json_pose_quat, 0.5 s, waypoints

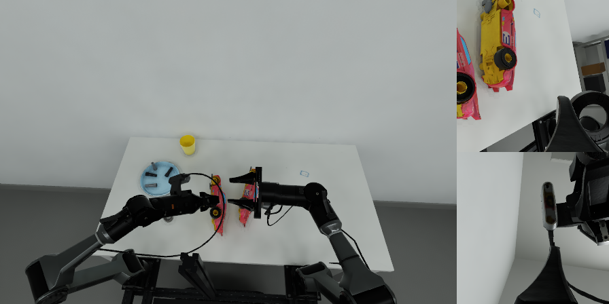R 169 -34 395, 4 100 -7, -99 3 -15, 54. L 172 34 315, 39 -74 -55, -19 -65 74, 37. Camera -134 -39 1023, 57 3 -82, 5 -100 -1
{"right": {"position": [0.169, -0.034, 0.395], "rotation": [0.528, -0.544, 0.488, 0.432], "gripper": 0.054}, "left": {"position": [0.172, 0.034, 0.315], "rotation": [0.418, 0.881, 0.000, 0.222], "gripper": 0.037}}

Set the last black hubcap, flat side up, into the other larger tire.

{"right": {"gripper": 0.055}, "left": {"position": [0.178, 0.036, 0.208], "rotation": [0.117, 0.947, -0.037, 0.298], "gripper": 0.025}}
